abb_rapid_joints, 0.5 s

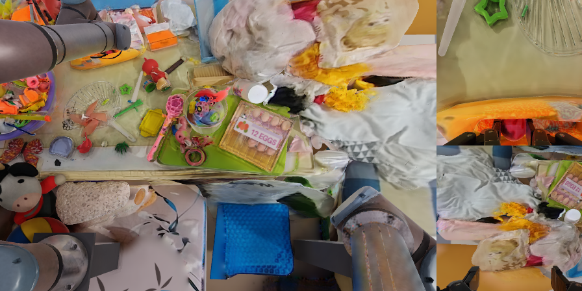R joints 45 -127 110 -95 -71 -41, 376 -478 634, 49 -2 -87, -1 100 -2, 87. L joints 81 -30 75 -140 -88 -21, 779 446 49, 9 3 -100, -23 97 1, 33. Camera 80 4 958, 31 0 -95, 0 -100 0
T_ROB_R: MoveAbsJ [45.4,-126.9,109.6,-94.9,-70.5,-41.3], vmax, fine, tool0;
T_ROB_R: g_MoveTo 86.9;
T_ROB_L: MoveAbsJ [81.2,-30.1,75.1,-139.5,-87.6,-21.0], vmax, fine, tool0;
T_ROB_L: g_MoveTo 32.9;

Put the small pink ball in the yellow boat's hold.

T_ROB_R: g_MoveTo 87.6;
T_ROB_L: MoveAbsJ [81.1,-29.5,74.9,-140.1,-87.7,-21.1], vmax, fine, tool0;
T_ROB_L: g_MoveTo 0.0;
